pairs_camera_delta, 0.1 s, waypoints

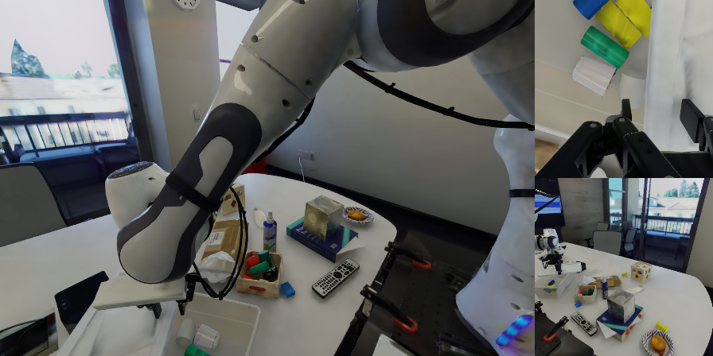R -219 301 481, 2 92 38, -99 7 -12, 49. Camera 590, 0 -93 -37

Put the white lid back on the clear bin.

position x=-3 y=+2 z=-1 rotation rx=-0.5 ry=-0.7 rz=+1.0 grip=+1
